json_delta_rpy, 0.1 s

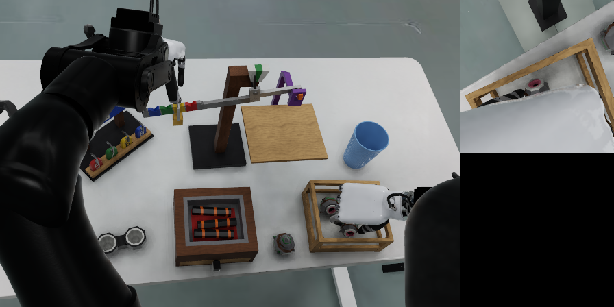R 329 -189 6, -27 3 -96, 43 90 -10, 34, tips -45 119 185, -47 174 203, -49 123 148, -68 130 137, -88 137 128. L 507 175 229, -19 -44 -88, 98 -11 -16, 37, tips 36 109 189, 39 181 200, 43 125 148, 65 130 140, 85 134 133. Camera 21 201 850, 50 -15 -86, -7 -99 13

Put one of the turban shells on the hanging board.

{"right": {"position": {"x": -0.6, "y": -0.1, "z": 12.2}, "rotation": {"roll": -0.3, "pitch": 0.1, "yaw": 0.1}, "grip": 0.00}, "left": {"grip": 0.44}}
